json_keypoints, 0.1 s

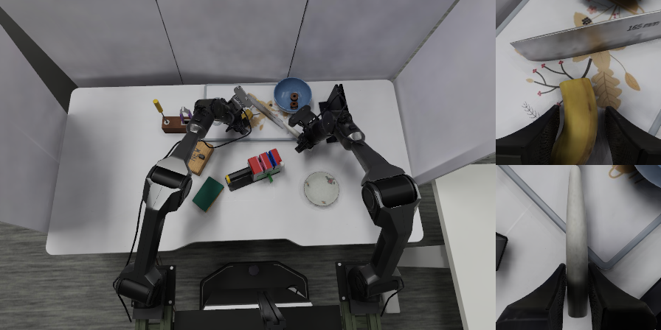R 437 -166 52, 15 24 -96, 71 -70 -7, 19. L 531 33 30, 27 -42 -87, -84 -54 0, 44. Camera 59 30 998, 30 -1 -95, -2 -100 0
{"right": {"points": [420.0, -195.4, 167.2, 423.7, -152.8, 53.4, 451.2, -180.1, 50.7]}, "left": {"points": [499.3, 84.2, 133.8, 504.1, 16.2, 30.0, 558.4, 50.7, 29.8]}}

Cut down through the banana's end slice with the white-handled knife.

{"right": {"points": [420.5, -195.2, 224.8, 433.4, -159.2, 110.6, 447.7, -173.2, 109.5]}, "left": {"points": [499.6, 85.1, 138.0, 504.9, 16.3, 34.4, 560.4, 51.7, 34.7]}}
